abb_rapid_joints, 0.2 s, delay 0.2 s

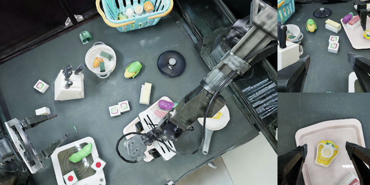R joints 19 13 21 -15 28 31, -136 -20 69, -4 46 -89, 100 2 -4, 60. L joints -1 -38 79 -15 -26 14, 26 176 164, 9 -95 -29, -100 -8 -4, 60. Camera -112 -10 700, 21 -11 -97, -49 -87 0
T_ROB_R: MoveAbsJ [18.8,13.4,21.4,-14.9,28.1,30.5], vmax, fine, tool0;
T_ROB_R: g_MoveTo 60.4;
T_ROB_L: MoveAbsJ [-0.7,-37.6,78.8,-14.9,-26.0,14.5], vmax, fine, tool0;
T_ROB_L: g_MoveTo 60.4;

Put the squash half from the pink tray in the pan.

T_ROB_R: MoveAbsJ [18.4,17.3,15.4,-9.9,38.6,32.4], vmax, fine, tool0;
